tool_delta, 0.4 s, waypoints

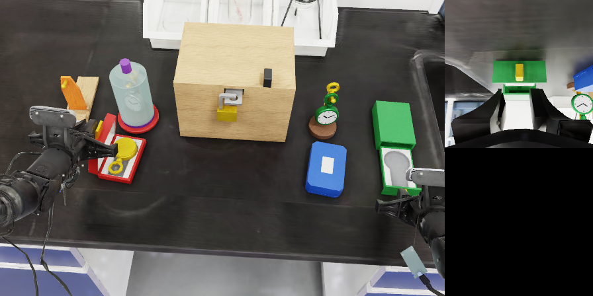R 370 754 404, 9 61 79, -99 0 12, 25. L -268 696 533, 17 39 90, -98 1 18, 0. Camera 816, 0 82 57, 100 0 0

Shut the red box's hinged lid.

R500500500500501500499 L523438500502503503500
